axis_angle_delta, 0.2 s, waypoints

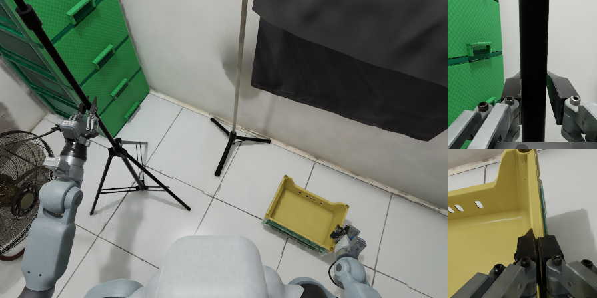R 302 -533 188, 68 -25 -69, -49 -86 -17, 3. L 567 371 745, 97 -15 17, -16 -99 0, 22. Camera 17 -8 1475, 46 -2 -89, -2 -100 2

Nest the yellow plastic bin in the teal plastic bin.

right position: -0.1 0.0 -0.7; rotation: 0.16 0.97 -0.18 0.2; gripper: 0.0
left position: 0.0 -0.2 -1.0; rotation: -0.04 0.10 -0.99 0.3; gripper: 0.0
